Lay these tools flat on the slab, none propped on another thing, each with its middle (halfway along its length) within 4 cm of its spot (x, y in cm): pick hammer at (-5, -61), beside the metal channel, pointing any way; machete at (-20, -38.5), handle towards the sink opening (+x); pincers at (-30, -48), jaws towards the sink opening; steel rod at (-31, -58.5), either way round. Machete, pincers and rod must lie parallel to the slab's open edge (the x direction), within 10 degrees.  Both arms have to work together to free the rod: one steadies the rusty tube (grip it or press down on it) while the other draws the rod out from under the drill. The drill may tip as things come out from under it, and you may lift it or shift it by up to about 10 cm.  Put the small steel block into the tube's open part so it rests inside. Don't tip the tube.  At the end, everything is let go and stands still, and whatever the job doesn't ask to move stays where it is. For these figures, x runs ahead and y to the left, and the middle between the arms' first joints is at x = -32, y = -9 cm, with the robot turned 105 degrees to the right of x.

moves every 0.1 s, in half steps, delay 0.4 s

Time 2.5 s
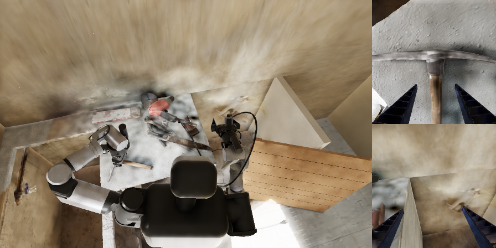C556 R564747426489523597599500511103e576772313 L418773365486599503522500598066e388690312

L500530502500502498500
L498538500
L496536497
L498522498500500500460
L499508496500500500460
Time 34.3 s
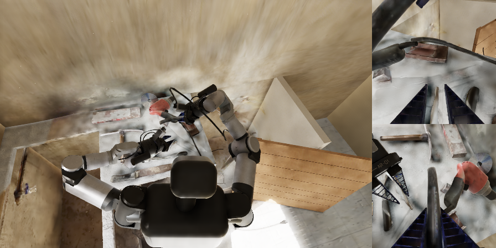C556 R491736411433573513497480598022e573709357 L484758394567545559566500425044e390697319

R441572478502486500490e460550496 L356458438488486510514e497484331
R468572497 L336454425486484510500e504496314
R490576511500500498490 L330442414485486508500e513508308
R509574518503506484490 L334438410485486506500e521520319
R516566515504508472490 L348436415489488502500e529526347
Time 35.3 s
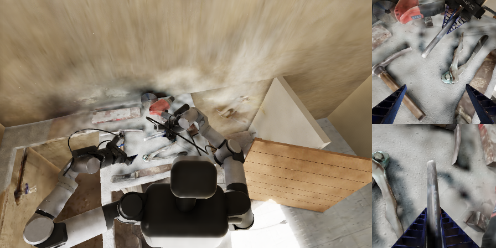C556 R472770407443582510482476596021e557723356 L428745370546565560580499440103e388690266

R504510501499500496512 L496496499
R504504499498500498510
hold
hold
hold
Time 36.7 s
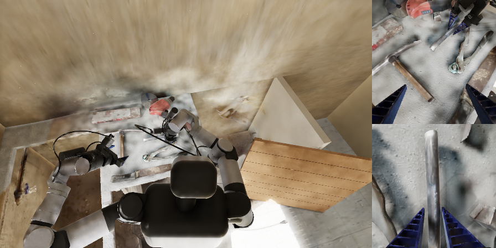C556 R474777409458590513481478596035e550719356 L422744368544567561581500442103e390691261

R503484519506558513500
R498498512507562519500
R498498514508566524500
R501502518508566528500
R497502518509562530500
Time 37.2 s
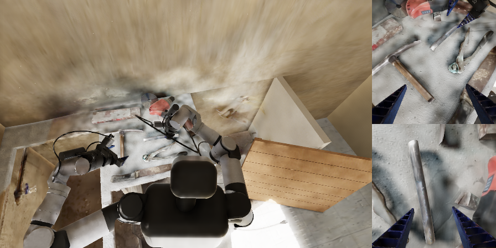C556 R476767413458587526508475596068e553717357 L422744368544567561581500442103e390691261

R499506520509560534500
R493508517510558538500
R495508517509556542500
R495510515511554544500
R499510516512552549500
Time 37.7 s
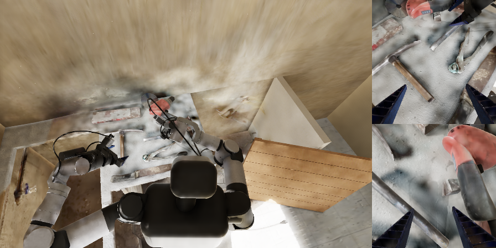C556 R476766419463572558568478570068e557726355 L422744368544567561581500442103e390691261

R498514512512548551500e492552476
R504522525510530540500e505534483
R508528538508514526500
R524534540502504512500
R525536532498494502500
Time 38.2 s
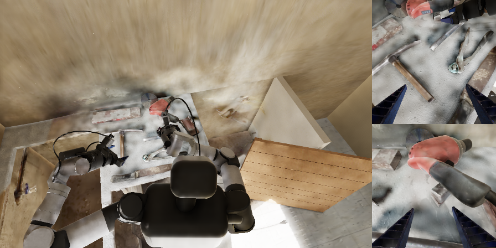C556 R476767425473550583596511525068e556739351 L422744368544567561581500442103e390691261

R519520519
R511508508
hold
hold
hold
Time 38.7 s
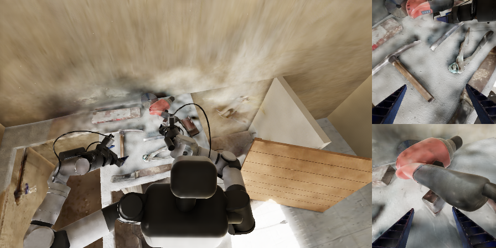C556 R478773432470544585595521523068e558743349 L422744368544567561581500442103e390691261

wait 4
R493510519500502500500
R486520536
R483520540
R486518538
R490510523502502500460
R497502508500502500460
R500500500500500500460e501490506
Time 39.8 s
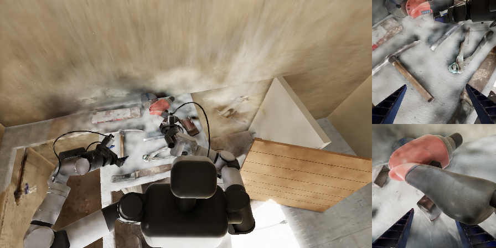C556 R476777438470544585595521522068e556743349 L422744368544567561581500442103e390691261

R500500500500500500460e501490506
R500500500500500498460
R505496483
R510494463
R510482453
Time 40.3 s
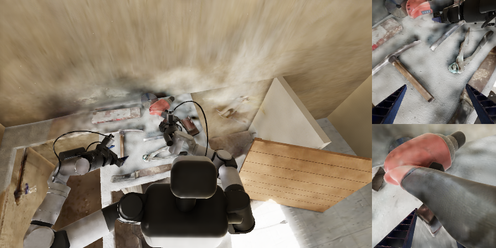C556 R475778440470544585595522522055e554742349 L422744368544567561581500442103e390691261

R506474450500498502460
R503460458502498502460
R501452468502498500460
R499464484502500500460e510480512
R495482493502498502460e505484509
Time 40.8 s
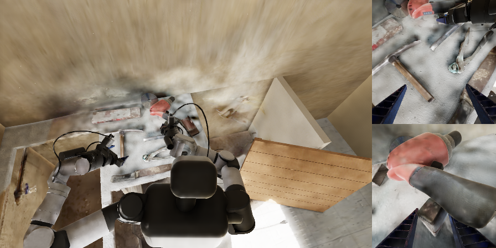C556 R478775432471545585595521521051e557742349 L422744368544567561581500442103e390691261

R496496497
R496498499
R496498497
R496498497
R498496500
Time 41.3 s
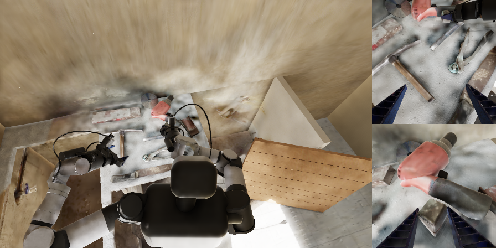C556 R479769428471544585595521522051e561740350 L422744368544567561581500442103e390691261

hold
hold
hold
hold
hold
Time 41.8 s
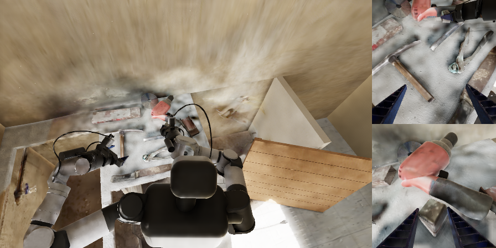C556 R478769428470544585595521522051e562739351 L422744368544567561581500442103e390691261

R498484498500494498490
R498466498499488496490
R498432498501476494490
R501410496501468492490
R516390499504458490490
R528382501504450490490
R569406511508446491490
R587442516507450493490e595464475
R578472521505472497490e560490477
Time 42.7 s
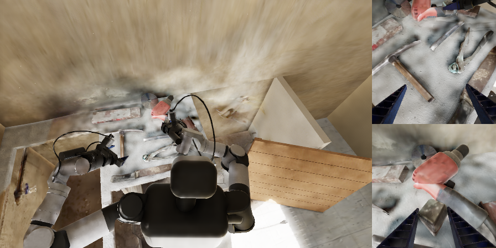C556 R478754426453548574588515546050e572729353 L422744368544567561581500442103e390691261

R572486518504474501490
R559494512504478501490
R581500523504480499490
R557496509504478499490
R573508522504476501490
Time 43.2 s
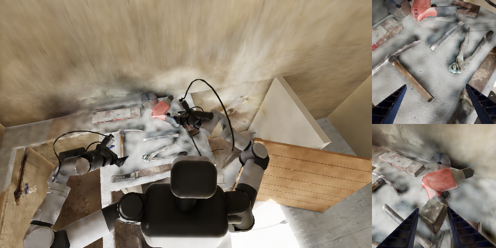C556 R494740426429548552562506578050e590718351 L422744368544567561581500442103e390691261

R547510510504476503490
R568518517505472505490
R553548513506476503490
R549578522499494504490
R510600512
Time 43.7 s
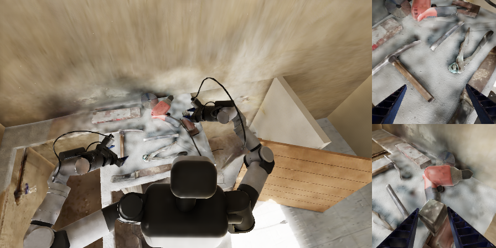C556 R510741430421547538544501590050e594720348 L422744368544567561581500442103e390691261

R490604511e468560499
R475588506e462554500
R471566503
R473548506
R477548502
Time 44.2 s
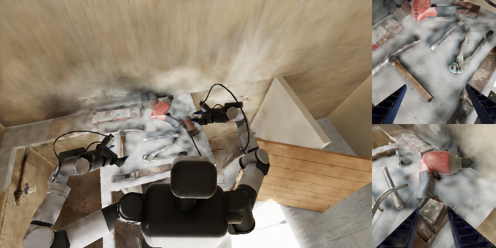C556 R516759433416546531534498594050e590728348 L422744368544567561581500442103e390691261

R488544500
R496538499
R500522500
R498506498
hold
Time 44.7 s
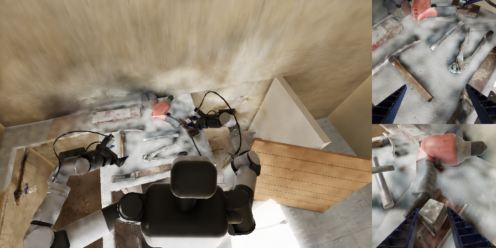C556 R510772434416545531534499594050e583736349 L422744368544567561581500442103e390691261

Re506494501
Re506494501
Re506494501
Re506492501
Re506492501
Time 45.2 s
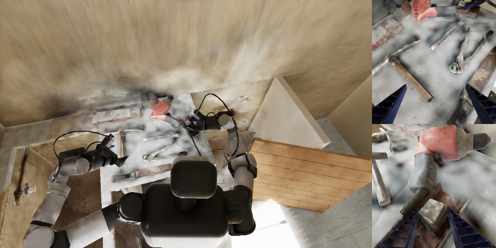C556 R511775434417545531535499594050e580739348 L422744368544567561581500442103e390691261

R498502500500500500514
R498502500500500500508
R498502500500500500506
R499502496
R498502498
hold
R511484494
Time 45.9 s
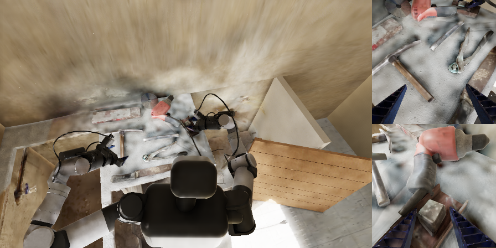C556 R511774435416545532535499594057e580739348 L422744368544567561581500442103e390691261

R524464490
R551444486500500500523
R570434481502500500523
R582434479502502498513
R583438475
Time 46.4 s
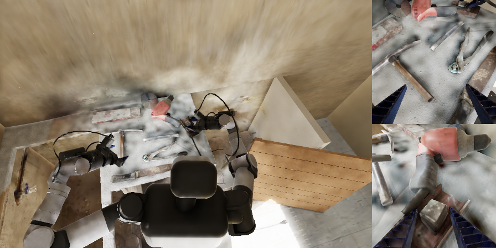C556 R512772433416545530534500594057e584738347 L422744368544567561581500442103e390691261

R581442477e544488479
R576444478e535488481
R557456487
R540470492
R521486497
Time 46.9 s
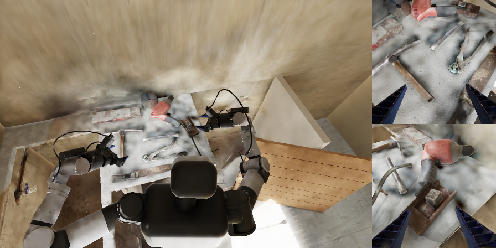C556 R531757426416546530534500594079e596735342 L422744368544567561581500442103e390691261

R512492502
R506496503
R506496503
R506496503
R506496503
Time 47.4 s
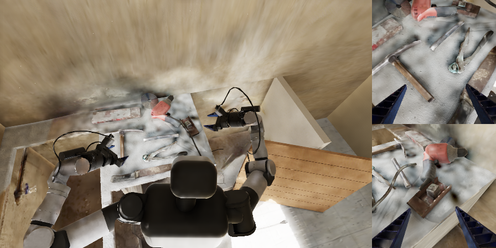C556 R539751423416545530534500594079e600733340 L422744368544567561581500442103e390691261

R504498503
hold
hold
hold
hold
hold
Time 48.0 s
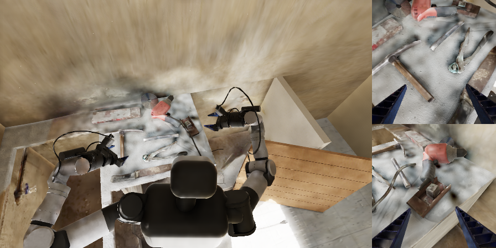C556 R539750424416545531535500594079e600733340 L422744368544567561581500442103e390691261

hold
hold
hold
hold
hold
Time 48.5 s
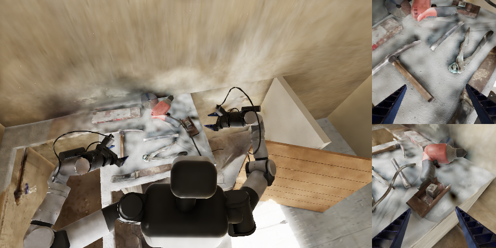C556 R539750424416545531535500594079e601733340 L422744368544567561581500442103e390691261

hold
hold
hold
hold
hold
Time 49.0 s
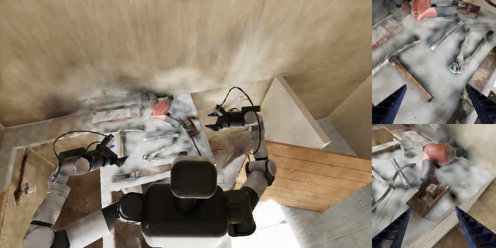C556 R539750424416545531535500594079e601733340 L422744368544567561581500442103e390691261

done
